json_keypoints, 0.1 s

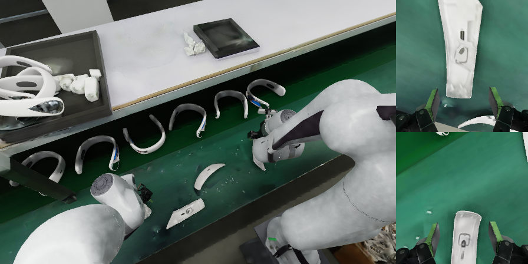R 420 -422 53, 30 -11 -95, -44 -89 -4, 77. L 337 217 53, -6 -11 -99, 58 -81 5, 77. Camera 84 86 952, 48 -23 -85, -43 -90 0
{"right": {"points": [384.4, -409.4, 166.9, 441.9, -378.9, 55.1, 399.0, -465.4, 51.2]}, "left": {"points": [344.5, 229.7, 171.9, 365.2, 177.3, 55.4, 309.0, 256.3, 50.3]}}

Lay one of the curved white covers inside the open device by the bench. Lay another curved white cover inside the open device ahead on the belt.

{"right": {"points": [385.7, -410.5, 146.8, 442.8, -379.9, 34.8, 399.8, -466.5, 31.0]}, "left": {"points": [342.1, 228.6, 151.4, 361.5, 175.5, 34.9, 306.3, 255.9, 30.0]}}
